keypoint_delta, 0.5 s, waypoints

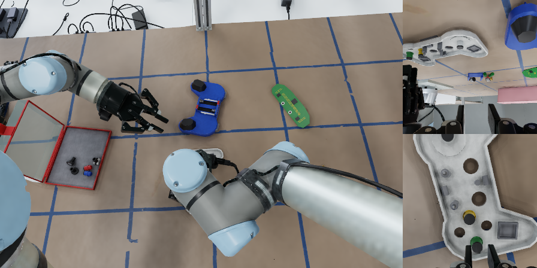R -55 766 140, 0 100 -1, 98 0 -21, 21. L -148 669 336, 83 44 -35, 39 0 92, 30. Camera 823, -5 91 42, 100 6 0

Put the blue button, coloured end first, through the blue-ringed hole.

R499497501504501499495501501 L508472498492509489475549522
